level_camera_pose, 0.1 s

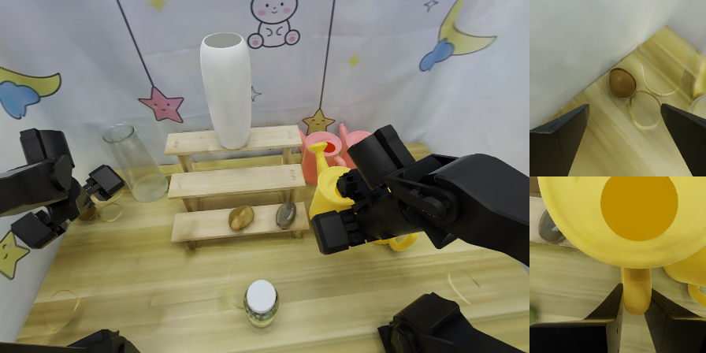R 163 415 215, -9 94 34, 97 0 25, 13. L -413 459 287, -46 82 34, 58 0 81, 72. Camera 532, -1 77 64, 100 1 0
R541604304491594534597500525013 L397615322454582534558500581072

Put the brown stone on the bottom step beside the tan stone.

R541604304491594534597500525000 L392619325452582533556499583072
